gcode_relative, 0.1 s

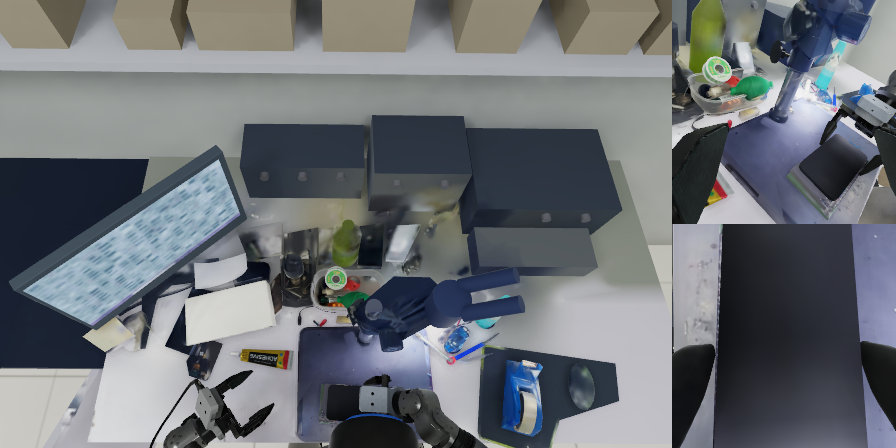R 130 -24 40, 3 61 -79, 100 -6 -1, 81. L 144 201 195, 60 -80 -9, -74 -59 32, 82. Camera 59 59 1129, 43 -1 -90, 0 -100 1

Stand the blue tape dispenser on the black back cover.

T1 G91 G1 X0.6 Y-0.1 Z-0.1 A-0.1 B-0.2 C-0.1 S81.8
T2 G91 G1 X0.0 Y0.0 Z0.0 A0.0 B0.0 C0.0 S81.8
